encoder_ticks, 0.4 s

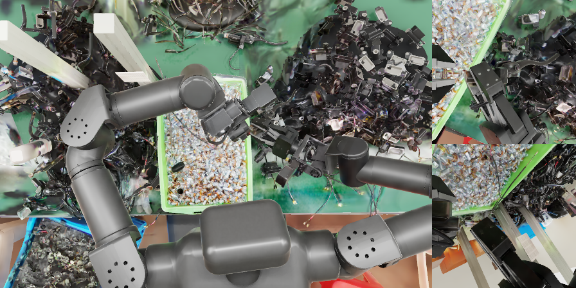R joints -69 -77 121 -132 9 0 -26, 309 -91 213, 56 80 -22, 53 -14 84, 38. L joints -85 23 -86 -102 143 70 52, 301 -49 253, -7 -28 -96, -88 -44 20, 15. Camera 190 36 1321, 7 -1 -100, -8 -100 0
1261,1177,3421,551,2151,2049,1750,38,1078,2305,1073,884,3673,2841,2640,15

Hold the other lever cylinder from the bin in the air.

1261,1177,3421,551,2151,2049,1750,0,1073,2294,1067,885,3682,2830,2648,0
